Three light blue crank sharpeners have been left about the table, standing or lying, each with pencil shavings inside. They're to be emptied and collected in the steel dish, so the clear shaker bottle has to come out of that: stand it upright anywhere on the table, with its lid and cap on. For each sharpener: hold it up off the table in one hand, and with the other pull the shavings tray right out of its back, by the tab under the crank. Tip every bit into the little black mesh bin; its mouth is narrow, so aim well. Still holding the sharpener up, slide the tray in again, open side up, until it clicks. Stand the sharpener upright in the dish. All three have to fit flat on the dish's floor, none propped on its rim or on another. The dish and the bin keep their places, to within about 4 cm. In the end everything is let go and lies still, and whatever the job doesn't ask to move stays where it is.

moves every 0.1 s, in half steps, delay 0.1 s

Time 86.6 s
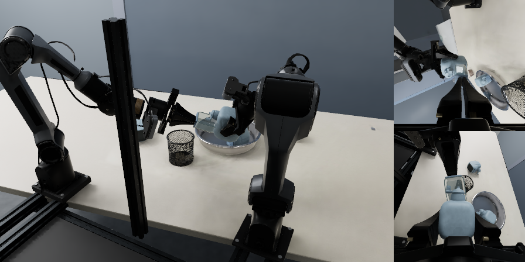C530 R517618455442575532527481594058 L499612455594533497469591527004

L504502495499514491498
L506502495498518493498
L506502495498520493498
L509504499495520494498
L511502499495520494498
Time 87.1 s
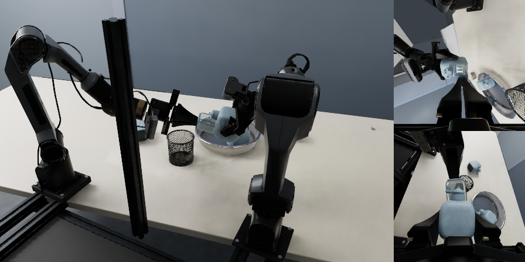C530 R517618455442575532527481594058 L500613456595529490475593528004

L507502498497516497498
L502500494499510497498
L500498494499506497498
L498498493
L498498493
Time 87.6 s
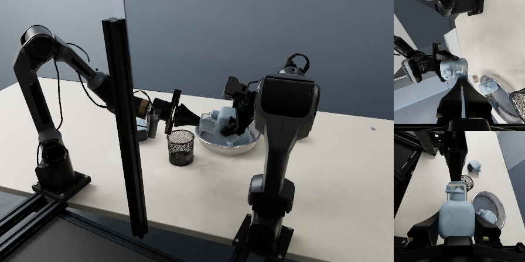C530 R517618455442575532527481594058 L502614457595527483478593528004

L498498493
L497498495
L497498495
L499498496
L499498496
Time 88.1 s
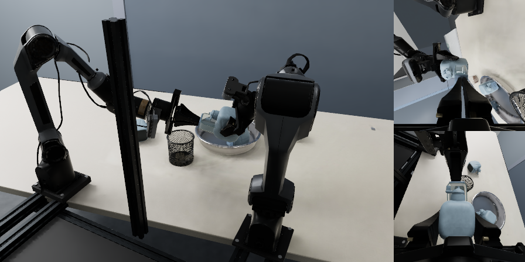C530 R517618455442575532527481594058 L501614457595527483479594528004

L499498496
L499498496
L499498496
L499498496
L499498496
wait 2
R500498500 L511502499498508499498
R499498497 L520506502497512497498
R497498497 L533508502497514497498
R496498499499500502490 L538508499499510497498
L539508497
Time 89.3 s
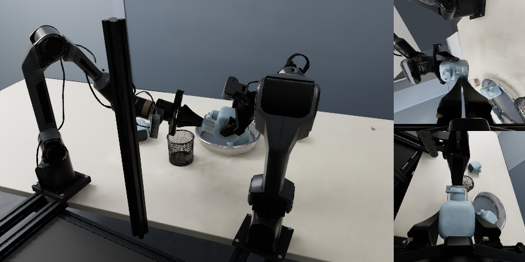C530 R517618454442575531527481595058 L504615457594525476482595527003

L536508499
L532506499
L527504500
L525504501
L525504501
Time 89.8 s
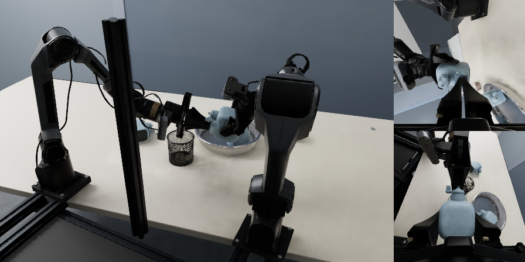C530 R517618454442575531527481595058 L509616455593524474483595526003

L520504502
L522504503
L523504501
L521502500
L516502501
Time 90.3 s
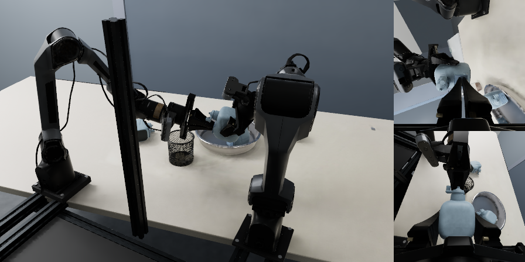C530 R517618454442575532527481594058 L512617455594524474483595526003

R496498499 L515502500
R496498499 L513500500
R496498501 L513500500
R496498501 L513500500
R496498499 L511500499
R496496499 L509500499
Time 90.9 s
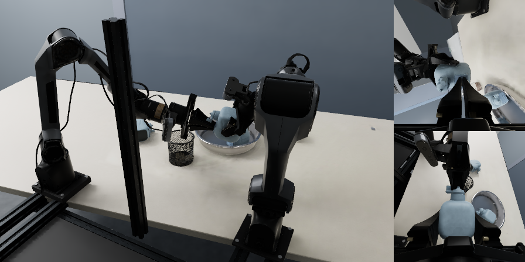C530 R518618455443576532527481594058 L512617456594525475482595527003

R494496498 L509500499
R494496498 L509500499
R494496498 L509500499
R494496498 L509500499
R494496498 L509500499
R494498498 L509500499
R494496498 L509500499
R494496498 L509500499
R494496498 L509500499502500501516
R494496498 L509500499502500501516
R496498499 L508500500502500501512
R494498498 L508498500
R494498498 L508498500
R492498498 L506498500
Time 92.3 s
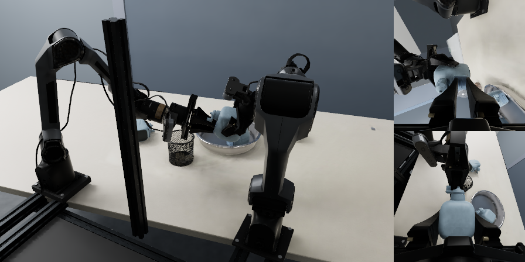C530 R518618455443576533528480594058 L513617455593525475482595527019

R493498496 L506496500
R506502495 L491494503
R519504493500498500490 L473492506
R535508501498504499490 L454488513
R551516505495508496490 L435490521
R564522535489520494490 L440496529497494503500
R569520561485530493490 L450500526496494505500
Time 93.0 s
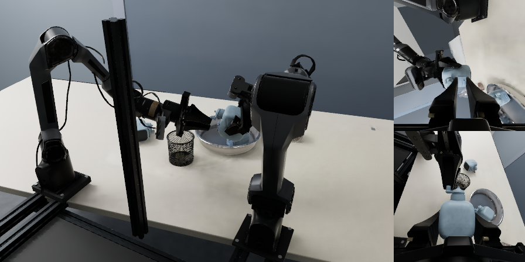C530 R522618457442574535533482593058 L507614454593523472485595529019

R570512597482542492490 L468504521496494505500
R572508623480552490490 L479506519496492505500
R560502643480554491490 L486508517497492503500
R549498652479554493490 L488510517497492503500
R532494657481550494490 L490508520497492503500
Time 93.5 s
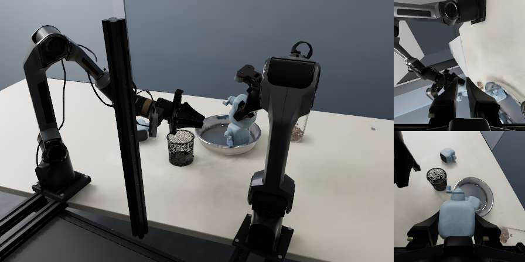C530 R531618479453579540560495580058 L503613455593523471485595529019

R521492660483548495490 L491508520499492504500
R512498657482548492490 L493506517499492504500
R507502651482550490490 L496506513499494504500
R510514623479548487490 L497506510
R515522599480544485490 L500504506
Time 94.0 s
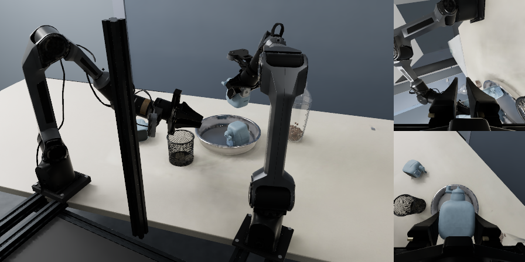C530 R531617510465584542581504558058 L502614456593524473484595528019

R526538565483536482490
R532548544485528481490
R535544522493516483490
R534534511498508485490
R532514506502502486490
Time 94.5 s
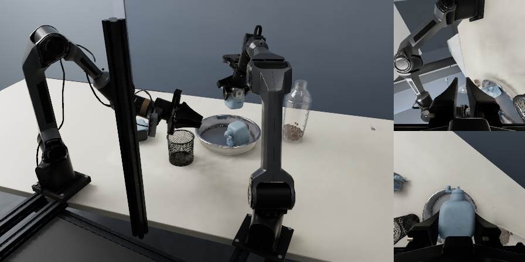C530 R530627524479591536593507536058 L502614457593525474482595527019

R529504507504500487490
R527498506504500489490
R527498506506500489490
R527496506506498489490
R527496506506498487490
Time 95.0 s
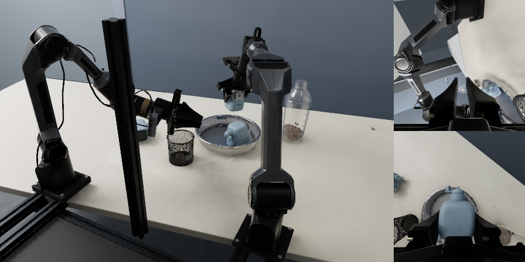C530 R530629524480591535593507535058 L502614457593525474482595527019

R524496503504498489490
R516496501502500492490
R508496500
R502494501
R500494500
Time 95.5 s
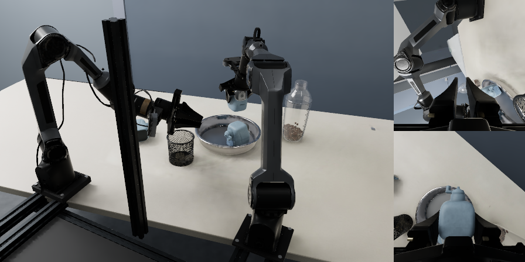C530 R533629525484592536593502536058 L502614457593525474482595527019

R500496500
hold
hold
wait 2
R490524505500498500490
R481550513500496500490
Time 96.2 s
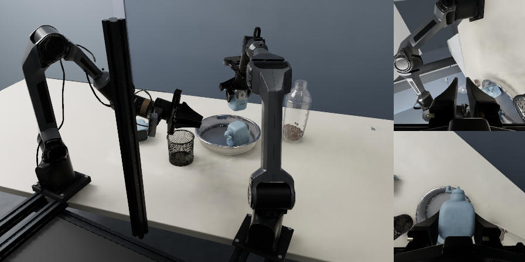C530 R533629525484592537593502536058 L502614457593525474482595527019

R481576513
R482594509
R488580505
R493572502
R495560503
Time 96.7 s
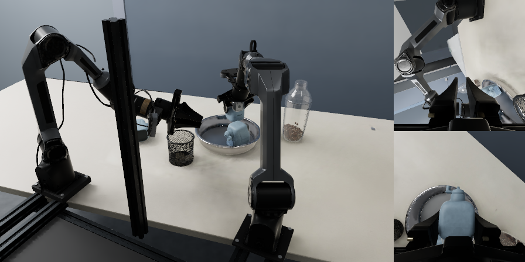C530 R532641526484592537593501537058 L502614457593525474482595527019

R495554503
R496552501
R494546500
R494540500
R494536500
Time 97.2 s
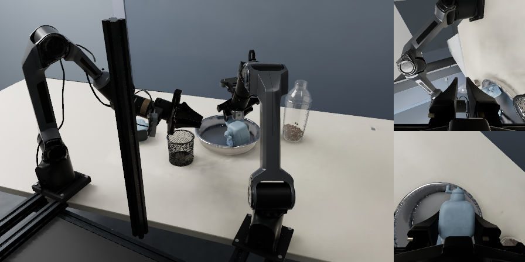C530 R532650526485591538593500537058 L502614457593525474482595527019

R494528500
R494528498
R492528498
R492530498
R494530498
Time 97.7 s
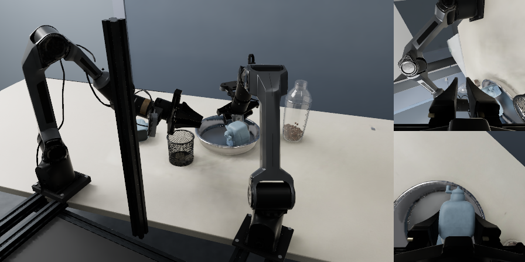C530 R532653526485591538593500537058 L502614457593525474482595527019

R494524498
R492518498
R492514498
R494514498
R494514498
R492514498
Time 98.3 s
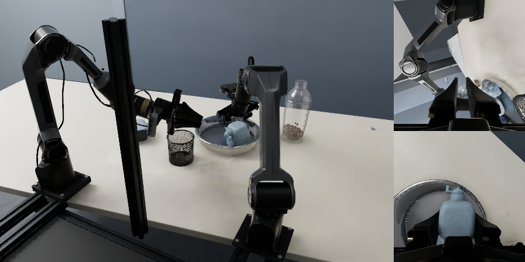C530 R532655526485591538593500537058 L502614457593525474482595527019

R494512498
R496506499
R496504499
R499504497
R499504497
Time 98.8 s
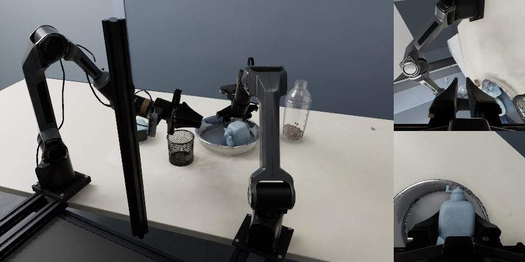C530 R531656526484591537593501537058 L502614457593525474482595527019

R499504497
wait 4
R501500498500500500514
R500500500500500500514
R502486492500500500512 L498488493501502498500
R508472488 L495476488501502496500
R513442479 L485456468502506492500
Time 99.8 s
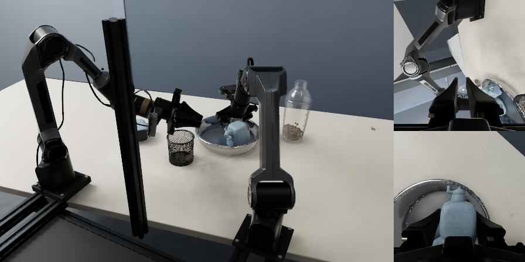C530 R531656526484591537593501537070 L502613457594524475483595527019

R517412472 L474446448506508489500
R514390475 L453434422507514485500
R512380483 L435428406509516484500
R494394486498502499500 L417422405511516478500
R476408482496504499500 L405420407515514473500
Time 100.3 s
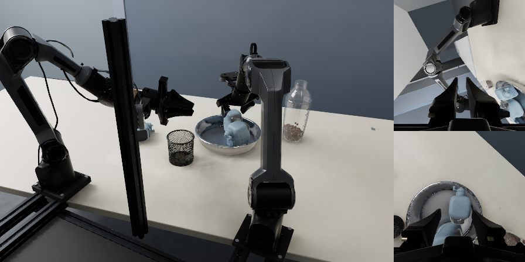C530 R531640522483591537592502539070 L495597446595514471496595532019

R442440471494508498500 L404424432520506471500
R410462461493510496500 L408428452522498469500
R380482454495512494500 L423432492524484472500
R365496449498512493500 L436436524525472474500
R359506447502512492500 L451432569526456477500
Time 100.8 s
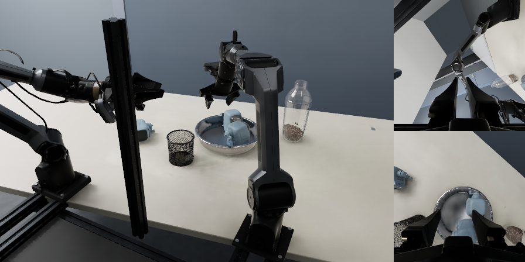C530 R513632517485593535593502535070 L476578436596495472519587546019

R359512449508512494500 L463430599527446479500
R359508456516510497500 L470432614526442485500
R358504459521508500500 L475432618524444489500
R355500461525504506500 L480446603519452493500
R354502463527502508500 L483458589514460496500
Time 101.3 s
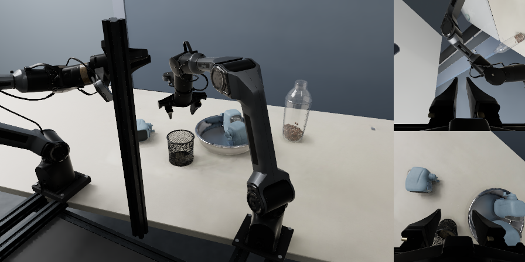C530 R481635505489591541595497532070 L469563455598482506510575565019

R367506469524500510500 L488472565509472499500
R381508473522498511500 L491482549506480500500
R413514491518500510500 L497492530504488501500
R436516511514500509500 L502500520501494503500
R467518525509502505500 L505504512
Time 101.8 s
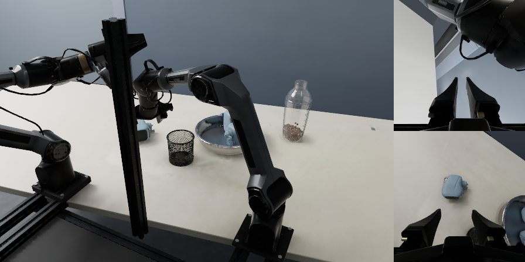C530 R454639497482584552594498535070 L466557466596479520501571570019

R483512533508502502500 L505504510
R495500528506504502500 L504504508
R499490523506504502500 L504504508
R504484520506504502500 L505504506
R505484518506502502500 L503502505
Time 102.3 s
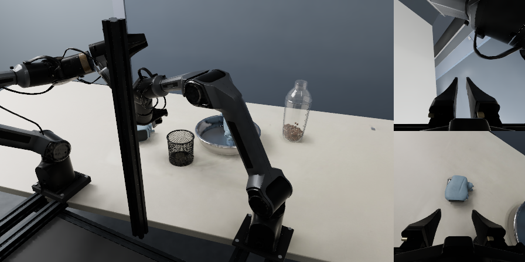C530 R450644499481583553594499535070 L466557466596480521500572570019

R505484516506502502500
R505484516506502502500
R506486514
R505488510
R503492505
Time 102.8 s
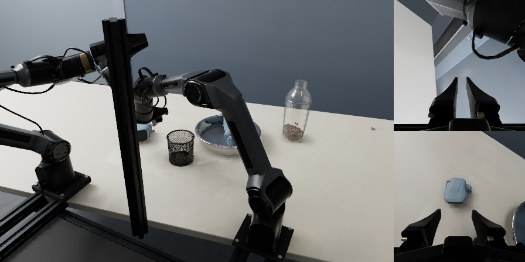C530 R450643501481582554594498535070 L466558467596480521499571570019

R499494502
R500496500
R500496500
hold
hold
hold
